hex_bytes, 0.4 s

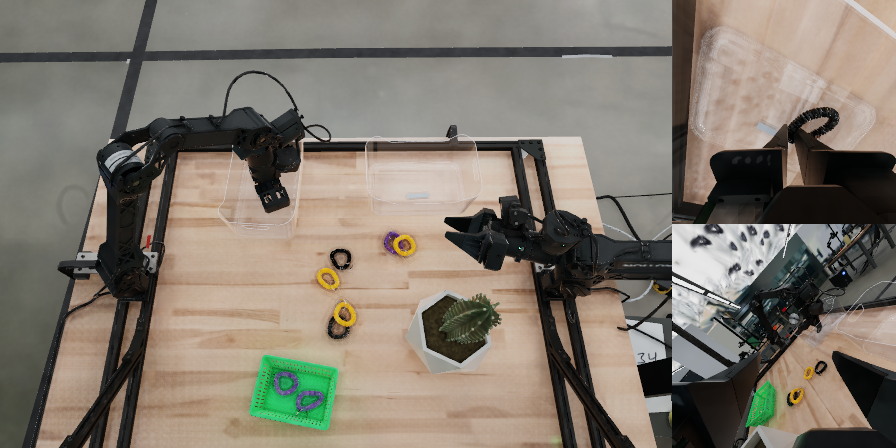R 201 818 356, -97 0 25, 18 72 67, 80. L -182 988 535, -1 100 -2, 38 -2 -92, 6. Camera 1024, -2 91 41, 100 2 0

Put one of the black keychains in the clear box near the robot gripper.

80080080080080080000080480F6987F4817820BBB
